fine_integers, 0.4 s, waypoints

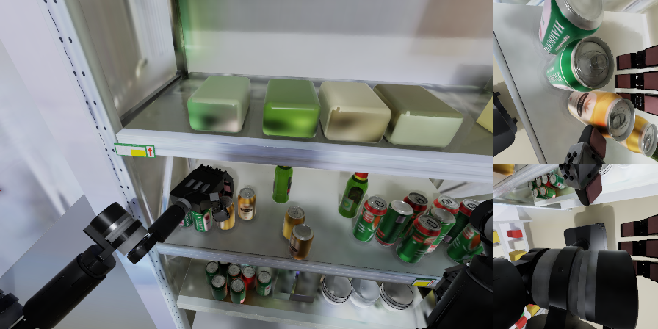R 328 -475 77, 52 1 -85, -85 -3 -52, 81, tips -30 89 163, -6 173 197, -11 198 173, -6 218 145. L 662 75 94, 13 -92 -37, -91 -26 32, 73, tips -25 -97 159, -14 -174 183, -19 -196 157, -19 -213 128. Base. Camera 105 0 685, 81 -1 -59, 0 -100 1
32768,-47493,7659,-19421,18796,-5348,8059,-3038,8904,16334,-577,17343,19705,-1147,19778,17311,-578,21836,14488,66206,7514,9440,17687,-10565,8804,7309,-2549,-9658,15924,-1358,-17439,18308,-1935,-19557,15727,-1877,-21341,12797,0,0,0

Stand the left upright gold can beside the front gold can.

32778,-47488,7660,-19417,18808,-5357,7975,-3034,8905,16336,-509,17387,19741,-1153,19774,17308,-548,21850,14497,65567,7559,10641,17721,-10544,8763,8052,-2588,-9604,16000,-485,-18253,18889,-1237,-20314,16228,-1074,-22226,13326,-1,0,4
